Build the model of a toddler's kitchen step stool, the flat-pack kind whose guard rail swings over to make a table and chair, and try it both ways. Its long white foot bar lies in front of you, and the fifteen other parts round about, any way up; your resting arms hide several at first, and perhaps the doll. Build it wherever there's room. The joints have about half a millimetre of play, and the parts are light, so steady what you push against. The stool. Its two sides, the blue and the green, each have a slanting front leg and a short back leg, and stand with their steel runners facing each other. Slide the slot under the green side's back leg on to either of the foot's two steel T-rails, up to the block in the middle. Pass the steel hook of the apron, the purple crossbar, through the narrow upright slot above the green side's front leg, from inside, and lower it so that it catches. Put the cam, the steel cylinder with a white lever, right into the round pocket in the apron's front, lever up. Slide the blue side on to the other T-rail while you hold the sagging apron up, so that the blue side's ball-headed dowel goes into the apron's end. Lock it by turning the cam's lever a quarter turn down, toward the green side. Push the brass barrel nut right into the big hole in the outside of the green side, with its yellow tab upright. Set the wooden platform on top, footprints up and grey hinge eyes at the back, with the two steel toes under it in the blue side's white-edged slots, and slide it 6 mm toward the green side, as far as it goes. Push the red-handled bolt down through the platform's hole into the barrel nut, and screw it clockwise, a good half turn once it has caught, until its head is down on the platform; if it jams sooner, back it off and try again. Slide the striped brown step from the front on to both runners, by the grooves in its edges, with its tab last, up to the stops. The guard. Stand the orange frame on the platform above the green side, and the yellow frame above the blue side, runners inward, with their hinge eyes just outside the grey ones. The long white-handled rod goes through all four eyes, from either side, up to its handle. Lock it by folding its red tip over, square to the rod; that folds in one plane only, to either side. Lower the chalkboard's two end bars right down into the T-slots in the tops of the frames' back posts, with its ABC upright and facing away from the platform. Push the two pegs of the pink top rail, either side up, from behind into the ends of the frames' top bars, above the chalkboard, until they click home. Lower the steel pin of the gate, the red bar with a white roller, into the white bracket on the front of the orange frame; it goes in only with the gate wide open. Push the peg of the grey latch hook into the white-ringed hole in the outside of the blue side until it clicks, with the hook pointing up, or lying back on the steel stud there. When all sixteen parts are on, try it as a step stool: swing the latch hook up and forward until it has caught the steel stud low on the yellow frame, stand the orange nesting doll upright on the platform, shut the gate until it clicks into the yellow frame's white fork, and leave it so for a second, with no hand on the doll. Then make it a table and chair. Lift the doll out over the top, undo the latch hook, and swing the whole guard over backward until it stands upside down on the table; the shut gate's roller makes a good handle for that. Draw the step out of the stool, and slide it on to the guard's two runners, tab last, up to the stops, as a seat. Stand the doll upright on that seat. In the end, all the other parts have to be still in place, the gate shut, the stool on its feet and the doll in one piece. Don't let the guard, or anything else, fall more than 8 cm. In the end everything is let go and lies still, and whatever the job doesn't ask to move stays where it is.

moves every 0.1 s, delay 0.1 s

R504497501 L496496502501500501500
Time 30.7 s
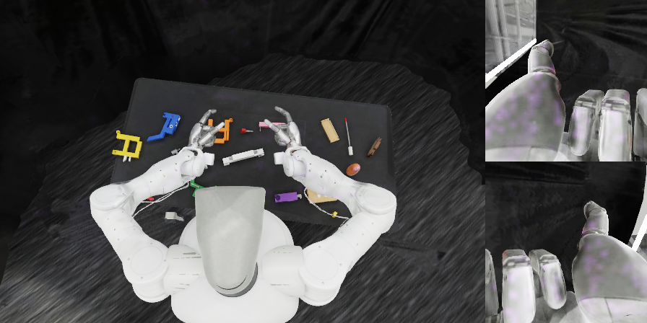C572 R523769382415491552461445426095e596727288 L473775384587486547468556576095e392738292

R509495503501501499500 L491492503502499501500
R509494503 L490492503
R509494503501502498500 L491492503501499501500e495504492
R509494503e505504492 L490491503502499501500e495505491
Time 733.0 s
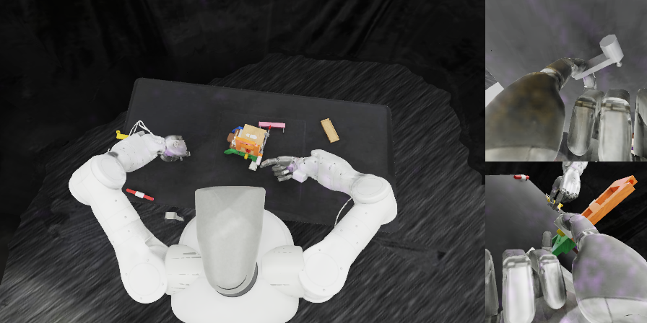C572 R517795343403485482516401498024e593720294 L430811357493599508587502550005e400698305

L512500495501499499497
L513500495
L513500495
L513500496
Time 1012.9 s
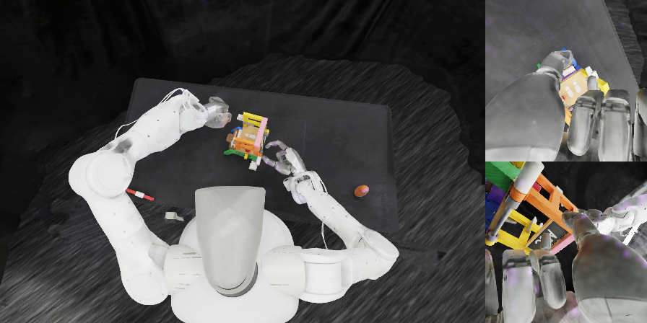C572 R519780351407519530469500405032e599749256 L473754382498575566600501501039e414671300

L485500503500496501500
L486499503500497500500
L486499504499497500500
L487500503499497501500
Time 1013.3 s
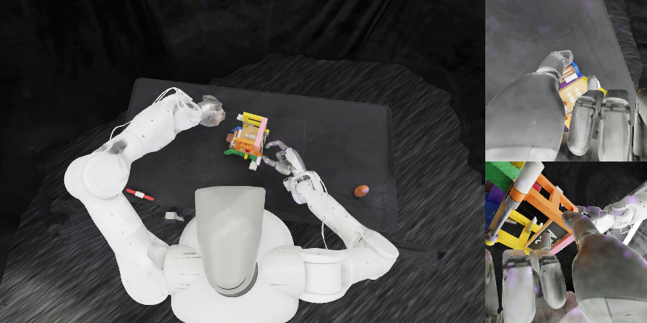C572 R519780351407519530469500405032e599749256 L467753383494575566600502506039e412671299

L487500502500497501500
L486500502500496500500
L485500502500496500500
L485500502500497501500
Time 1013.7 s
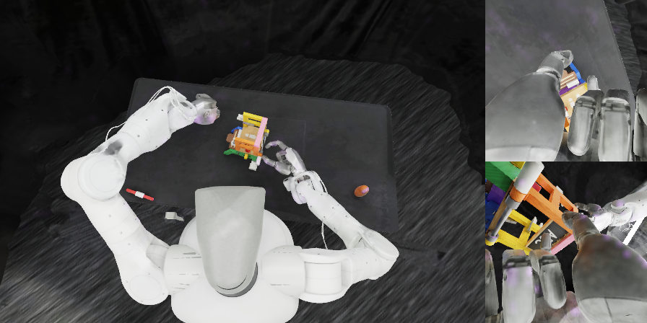C572 R519780351407519530469500405032e599749256 L462753385491576565599502511039e410671298

L485499502500497501500
L485499502500496501500
L485500502499496500500
L487500502499497500500
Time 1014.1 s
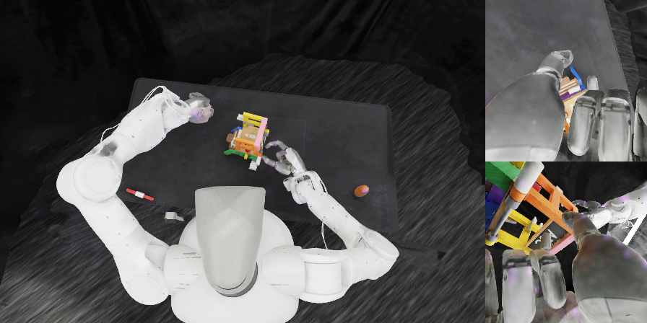C572 R519780351407519530469500405032e599749256 L456753386487576564599503516039e408671297

L487500501500497500500
L486500500500497501500
L485501501499497501500
L485501501499497500500
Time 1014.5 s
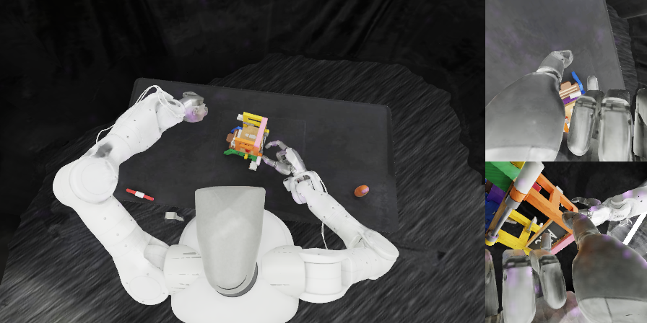C572 R519780351407519530469500405032e599749256 L450753386484576563598503521039e406671296

L485501500500496500500
L485500500500496500500
L485500500499496500500
L487500500499497501500
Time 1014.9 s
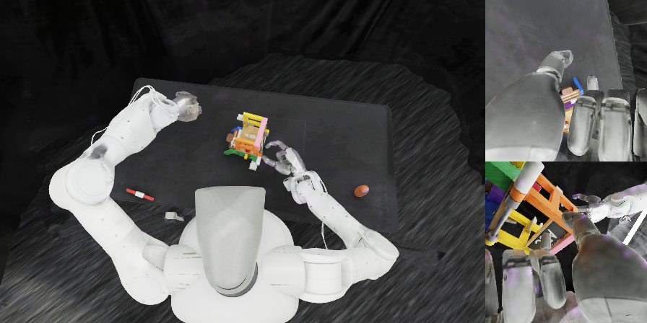C572 R519780351407519530469500405032e599749256 L444753387481577562597503526039e404671295

L487500500500497501500
L485501500500497500500
L485501499499496500500
L485501499499496500500e500497497
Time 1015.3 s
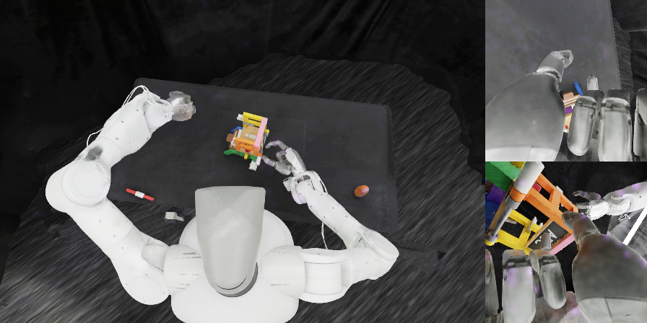C572 R519780351407519530469500405032e599749256 L439754387478577560595504530039e402672293

L485501499499497500500e500497497
L486500499500497500500
L486501499499496500500
L487501499499497500500
